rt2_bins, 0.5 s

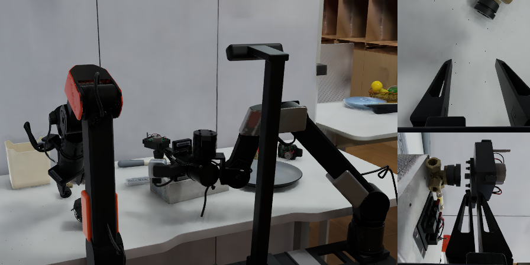R 298 97 130, 98 19 3, -3 1 100, 6. L 320 354 61, 54 2 -84, 44 -85 27, 48. Camera -902 494 528, 89 -36 -26, -38 -93 0

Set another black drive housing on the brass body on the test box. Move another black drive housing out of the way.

0 128 128 128 128 128 128 255 148 132 132 167 87 84 127
